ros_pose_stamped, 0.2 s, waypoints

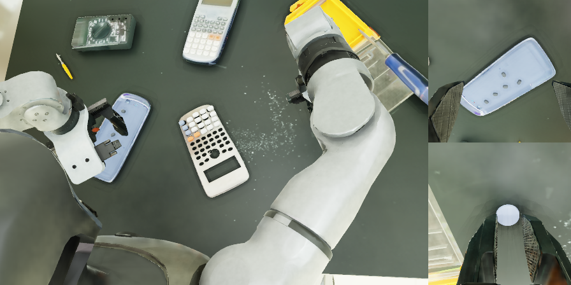R 303 -191 14, -2 0 -100, -44 90 1, 19. L 214 152 90, -1 0 -100, -50 87 1, 80. Camera 10 -214 702, 32 27 -91, 9 -96 -25
right_pose: {position: {x: 0.3030, y: -0.1909, z: 0.0140}, orientation: {x: 0.226, y: -0.974, z: -0.005, w: 0.011}}
right_gripper: {position: 0.0188}
left_pose: {position: {x: 0.2144, y: 0.1522, z: 0.0896}, orientation: {x: 0.258, y: -0.966, z: -0.003, w: 0.004}}
left_gripper: {position: 0.0795}

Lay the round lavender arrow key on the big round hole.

right_pose: {position: {x: 0.2976, y: -0.1689, z: 0.0334}, orientation: {x: 0.224, y: -0.974, z: -0.004, w: 0.003}}
right_gripper: {position: 0.0128}
left_pose: {position: {x: 0.2144, y: 0.1522, z: 0.0896}, orientation: {x: 0.258, y: -0.966, z: -0.002, w: 0.004}}
left_gripper: {position: 0.0799}
